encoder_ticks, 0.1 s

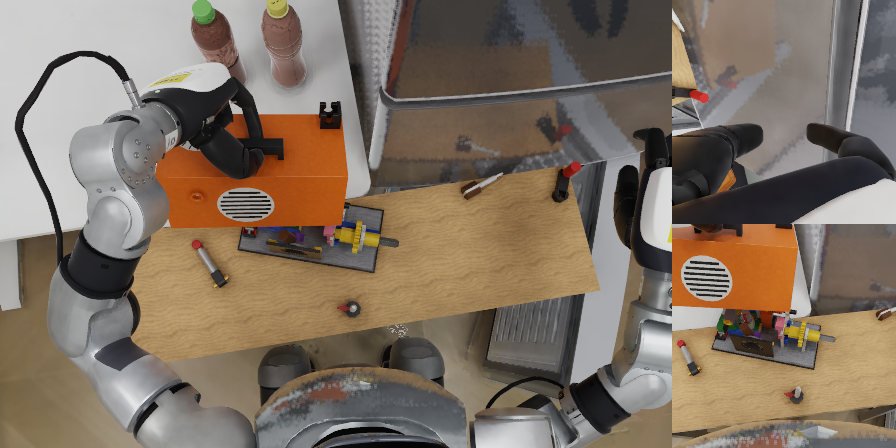R joints 9 -23 -60 -20 -55 -37 16, 318 -363 281, 80 -5 -60, 60 1 80, 38, tips -19 96 190, -19 147 198, -18 100 111, -38 101 108, -57 106 101. L joints -61 56 -24 -3 16 41 -79, 355 110 270, -22 -57 -79, 96 0 -26, 16, tips 10 105 187, 12 137 192, 12 102 112, 31 108 109, 49 113 101. Camera 117 22 891, 21 -1 -98, -5 -100 0
2150,1784,1361,1823,1424,1631,2226,38,-19,96,190,-19,147,198,-18,100,111,-38,101,108,-57,106,101,1353,2690,1773,2019,2226,2515,1150,16,10,105,187,12,137,192,12,102,112,31,108,109,49,113,101

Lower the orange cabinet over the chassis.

2150,1784,1361,1823,1424,1631,2226,40,-19,96,190,-19,147,197,-18,100,111,-38,101,107,-57,106,101,1249,2745,1725,1932,2223,2667,1007,0,10,105,187,12,136,192,12,102,112,31,108,109,49,113,101
